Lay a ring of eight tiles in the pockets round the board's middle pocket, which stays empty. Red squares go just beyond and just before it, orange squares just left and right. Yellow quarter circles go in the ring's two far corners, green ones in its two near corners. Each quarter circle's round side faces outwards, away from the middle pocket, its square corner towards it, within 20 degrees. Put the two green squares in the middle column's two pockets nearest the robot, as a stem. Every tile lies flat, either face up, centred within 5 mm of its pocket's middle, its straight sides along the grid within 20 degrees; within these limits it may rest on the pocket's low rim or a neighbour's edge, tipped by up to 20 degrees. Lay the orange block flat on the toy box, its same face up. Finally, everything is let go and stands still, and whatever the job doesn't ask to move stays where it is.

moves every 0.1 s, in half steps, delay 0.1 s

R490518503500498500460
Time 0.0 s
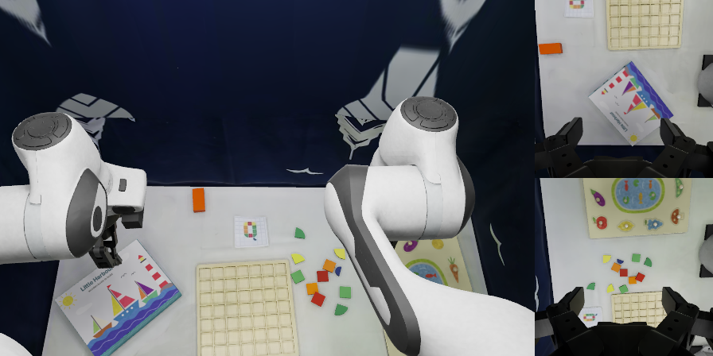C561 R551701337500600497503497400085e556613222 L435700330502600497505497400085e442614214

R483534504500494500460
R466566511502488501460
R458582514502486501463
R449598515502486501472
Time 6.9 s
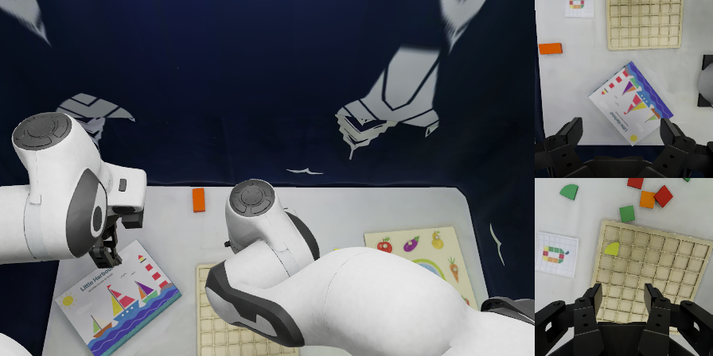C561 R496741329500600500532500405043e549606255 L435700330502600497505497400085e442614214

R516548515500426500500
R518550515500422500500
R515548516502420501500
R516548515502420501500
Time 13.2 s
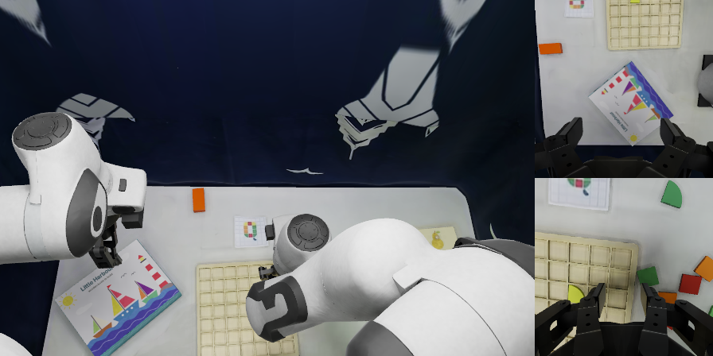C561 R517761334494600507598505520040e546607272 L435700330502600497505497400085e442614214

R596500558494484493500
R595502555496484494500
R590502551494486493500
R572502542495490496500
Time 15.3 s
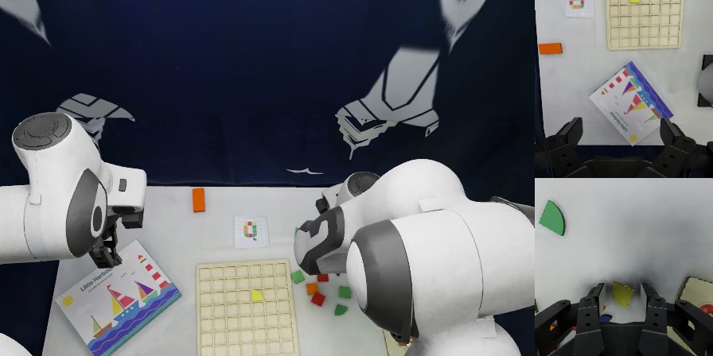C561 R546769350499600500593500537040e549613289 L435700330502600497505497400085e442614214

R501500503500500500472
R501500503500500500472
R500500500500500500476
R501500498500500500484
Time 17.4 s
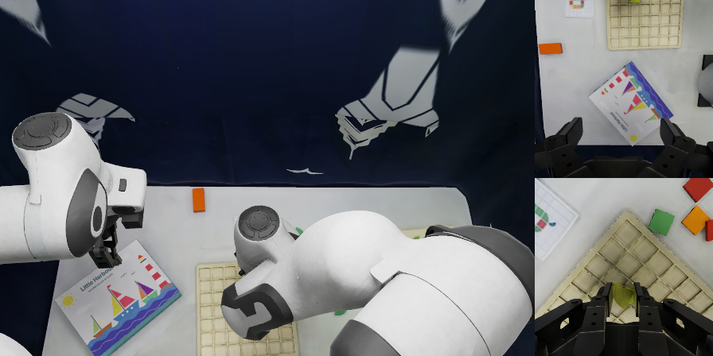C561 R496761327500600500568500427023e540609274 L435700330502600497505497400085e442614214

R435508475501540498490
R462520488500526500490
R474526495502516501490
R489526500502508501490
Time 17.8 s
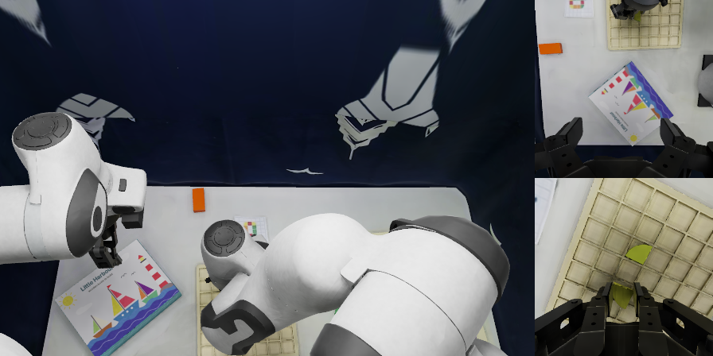C561 R484765322501600500546500411023e534611277 L435700330502600497505497400085e442614214

R496520500
R499510504
R498506506
R497502503
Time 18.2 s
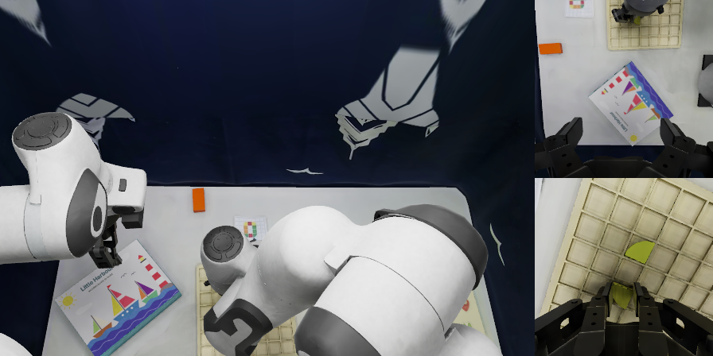C561 R484768322501600500545500411023e532612280 L435700330502600497505497400085e442614214

hold
hold
hold
hold
hold
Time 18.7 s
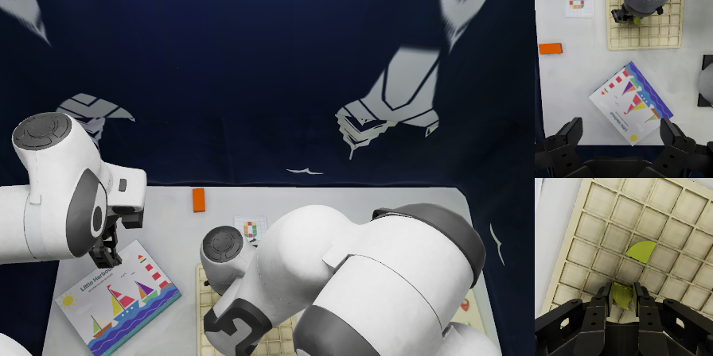C561 R484768322501600501545500411023e531613281 L435700330502600497505497400085e442614214

hold
hold
hold
R500500500500500500517
R500500500500500500517
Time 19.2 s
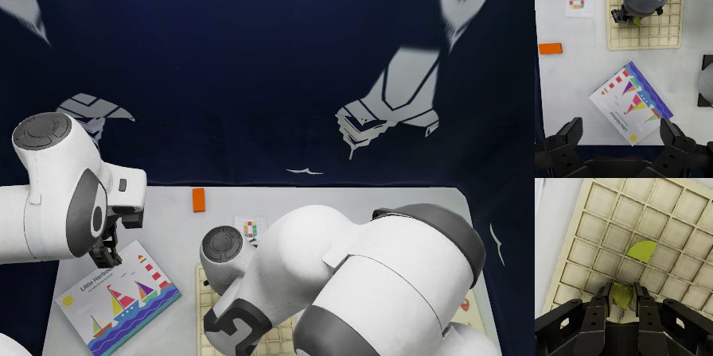C561 R484768322501600501545500411023e531612281 L435700330502600497505497400085e442614214

R500496500500500500516
R500494500500500500509
R500484500
R503476499
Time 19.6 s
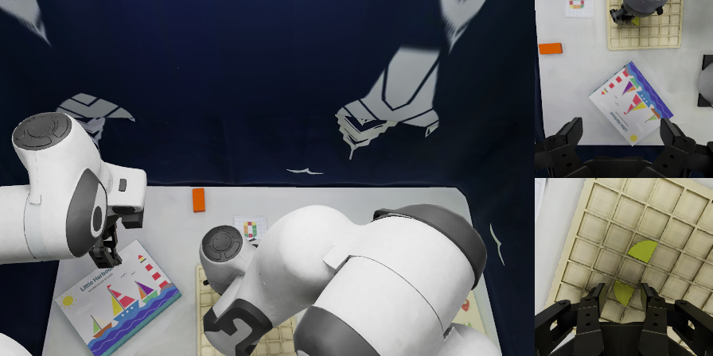C561 R484767322501600501545501411040e532612280 L435700330502600497505497400085e442614214

R515472510498488499500
R528472521498478499500
R549482544498464499500
R562488556500450500500
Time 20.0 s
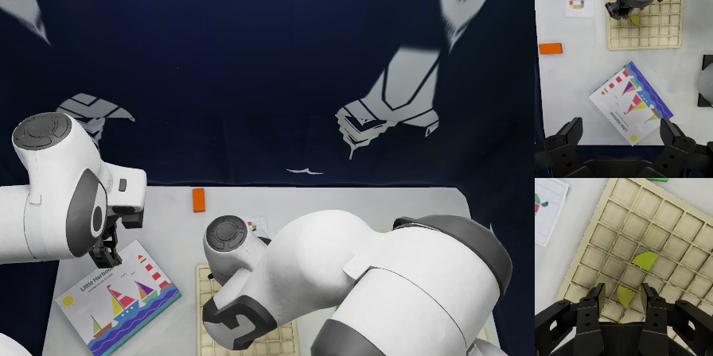C561 R488761327501600501559500419040e537610277 L435700330502600497505497400085e442614214

R575496567499442502500
R579500573499438502500
R577500574497438501500
R575502573498438499500
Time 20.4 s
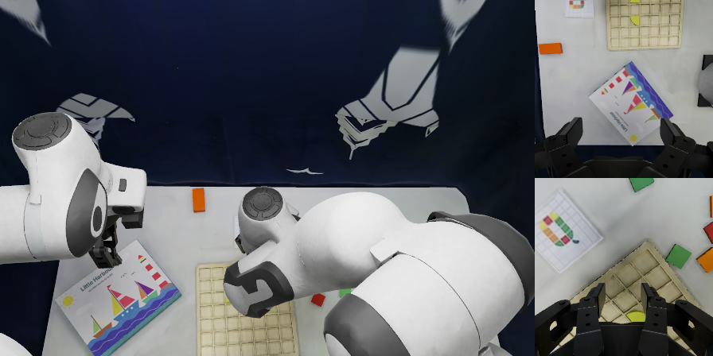C561 R502761340500600501585500448040e540610279 L435700330502600497505497400085e442614214

R572502570498440499500
R569502567500442500500
R557504554499452502500
R547506546499462502500
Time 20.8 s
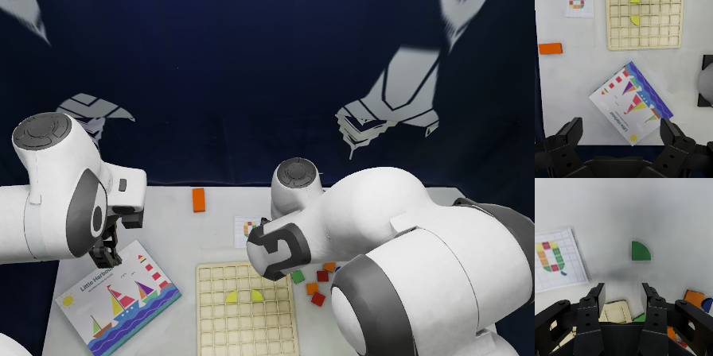C561 R518761356500600501600500492040e544611285 L435700330502600497505497400085e442614214

R527510525497474501500
R515512516498484499500
R502508505500494500500
R501504503
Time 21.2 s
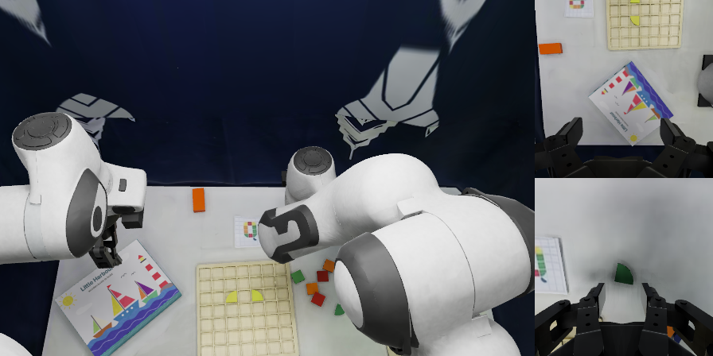C561 R522763360500600500600500505040e545613289 L435700330502600497505497400085e442614214

hold
hold
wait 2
R499510502500482500500
R499522502500466500500
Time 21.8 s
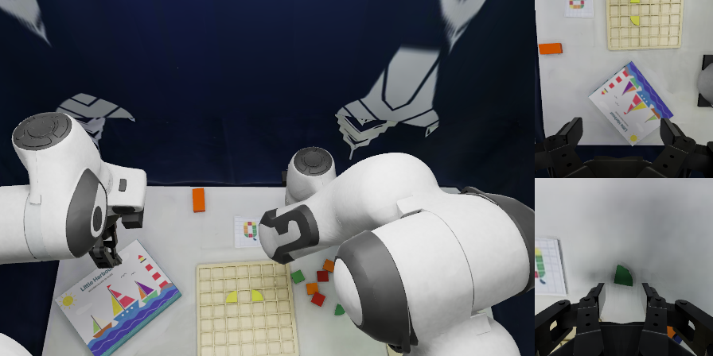C561 R522763360500600501600500507040e545613290 L435700330502600497505497400085e442614214

R500532504500472500500
R502532505499482502500
R499520504500492500500
R499510502
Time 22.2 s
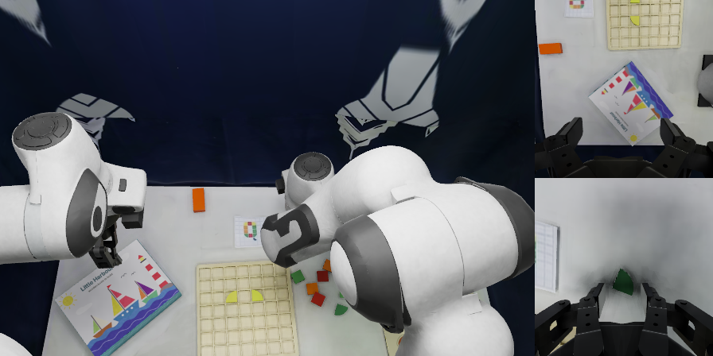C561 R522769360499600500597500524040e545616295 L435700330502600497505497400085e442614214

hold
hold
hold
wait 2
R499500502500500500472
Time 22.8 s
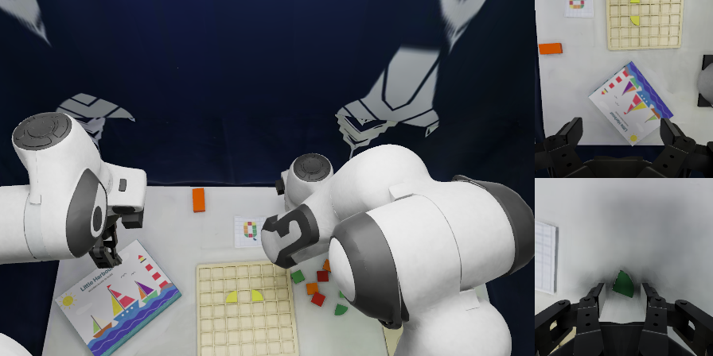C561 R522770360500600501597500525040e545616296 L435700330502600497505497400085e442614214

R497500501500500500472
R498500499500500500475
R501500498498500499484
R501500498498500499489
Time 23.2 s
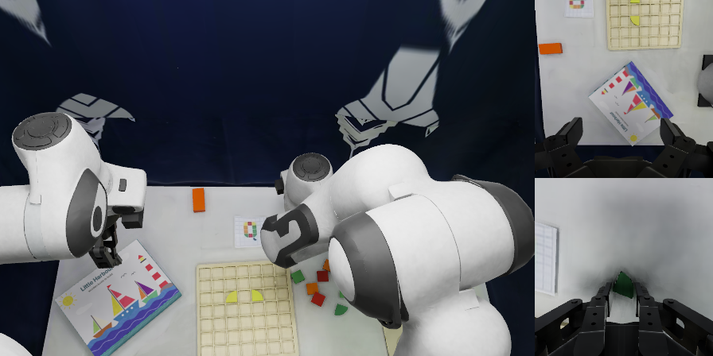C561 R522769361500600501597500525023e544616296 L435700330502600497505497400085e442614214

R501500498500500500489
R500500500500500500489
hold
R500486500
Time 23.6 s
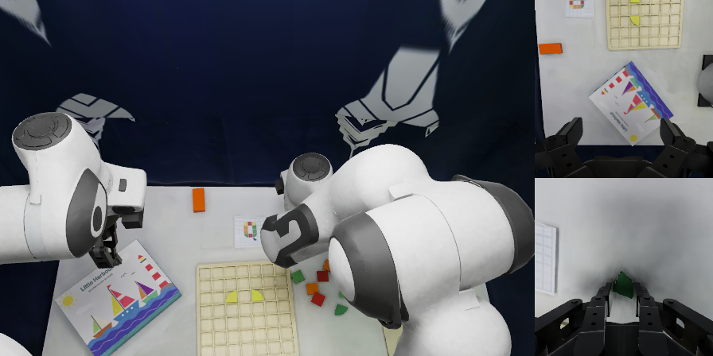C561 R522769360500600500597500525023e545616295 L435700330502600497505497400085e442614214

R500472500
R491458484500512500490
R484458464499526502490
R465472433499544502490
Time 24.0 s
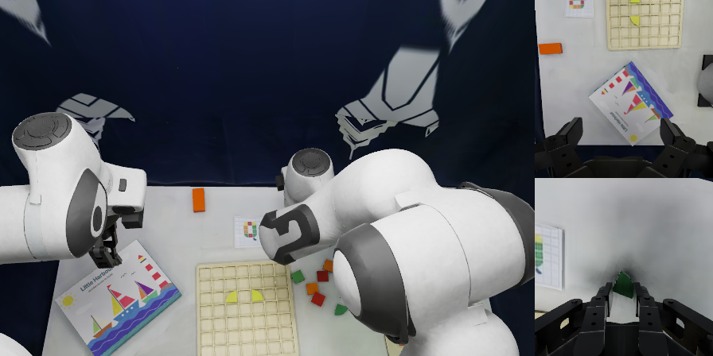C561 R521764359500600500598500518023e545614290 L435700330502600497505497400085e442614214

R457482417502558501490
R447492403501568498490
R447494398502572501490
R447496398502572501490
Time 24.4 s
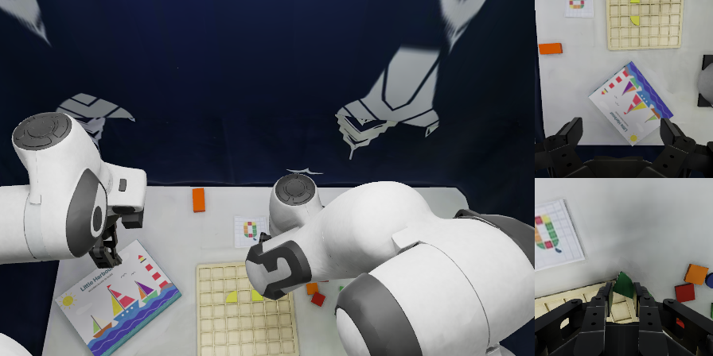C561 R512761341500600500597500474023e544609279 L435700330502600497505497400085e442614214

R448496399502574501490
R450498402500570500490
R449496408500566500490
R460502425502556501490
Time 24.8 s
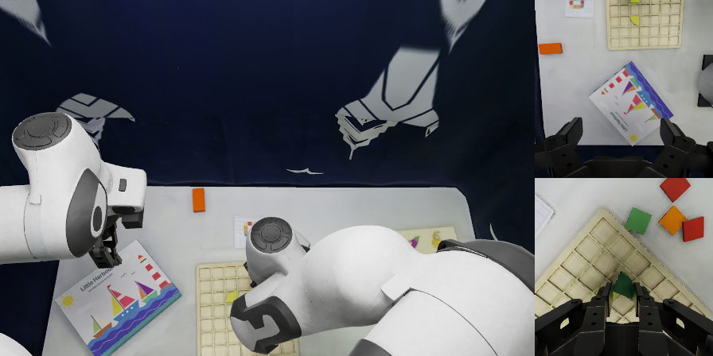C561 R503761320500600500570499428023e542607269 L435700330502600497505497400085e442614214

R467506436502544501490
R480518462502530501490
R487526478500518500490
R493526495500508500490
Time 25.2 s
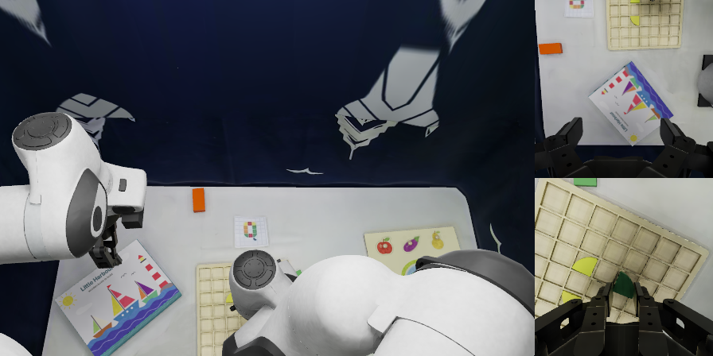C561 R497764308501600500547500412023e540607266 L435700330502600497505497400085e442614214

R497522501
R499510504
R499508502
R499504502
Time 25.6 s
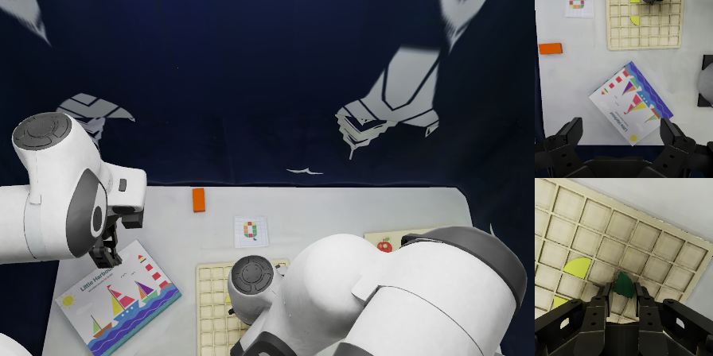C561 R497768308501600500545500411023e538609273 L435700330502600497505497400085e442614214

hold
hold
hold
hold
R499498502500500500517
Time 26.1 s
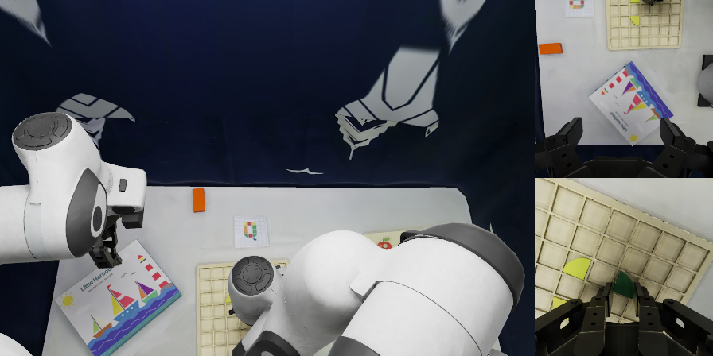C561 R496768308501600500545500411023e537609273 L435700330502600497505497400085e442614214

R499498502500500500517
R500496500500500500516
R500494500500500500509
R502484501
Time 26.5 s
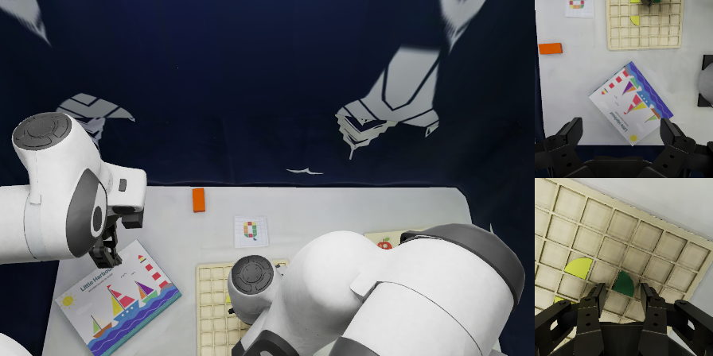C561 R496768308500600500545500411040e538609272 L435700330502600497505497400085e442614214

R502476501
R519470507497492501500
R534472513496484500500
R563482526492474503500
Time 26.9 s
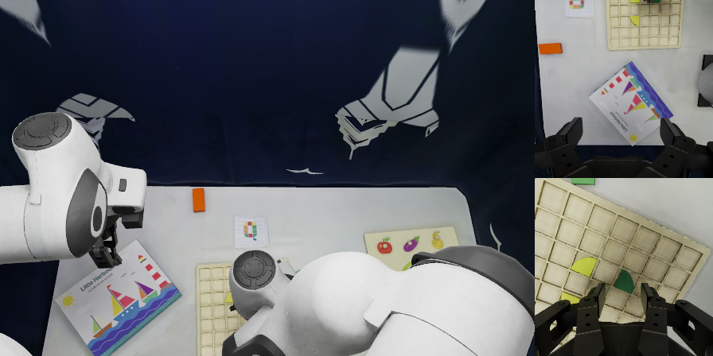C561 R499762310500600499550499413040e541607265 L435700330502600497505497400085e442614214

R579490534492468505500
R597498532489462507500
R601498528489458507500
R601498517488458508500
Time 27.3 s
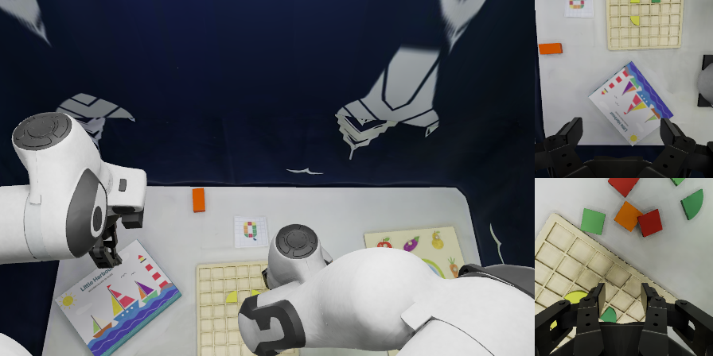C561 R515761315498600493569496427040e547606263 L435700330502600497505497400085e442614214

R600498512490458509500
R594500501490460509500
R587498497492462510500
R569500492492468510500
